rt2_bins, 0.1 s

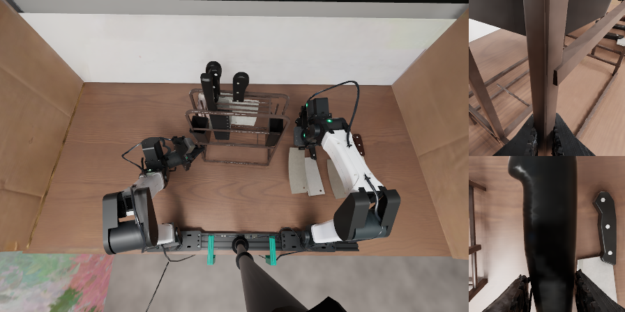R 370 -232 156, 35 -1 -94, 0 -100 1, 28. L 334 156 141, 52 -81 -26, -84 -54 0, 11. Camera -8 39 895, 38 -1 -93, 0 -100 1

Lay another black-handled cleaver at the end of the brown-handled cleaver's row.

0 129 128 117 128 135 128 255 128 128 128 128 128 128 255
